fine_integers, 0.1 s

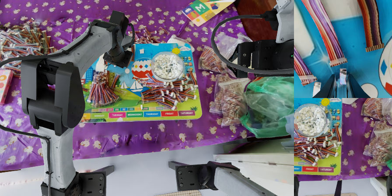R 278 -275 301, 46 2 -89, 1 -100 -1, 98. L 468 62 14, 19 -7 -98, -41 -91 -1, 15. Camera 91 -6 612, 33 -5 -94, -6 -100 3
27816,-27453,30095,-30360,-95,-7472,9820,46830,6238,1419,30261,-6511,3083,1480

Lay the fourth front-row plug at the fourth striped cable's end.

27811,-27434,30110,-30355,-105,-7477,9820,46841,5774,5638,30188,-6480,3181,1450
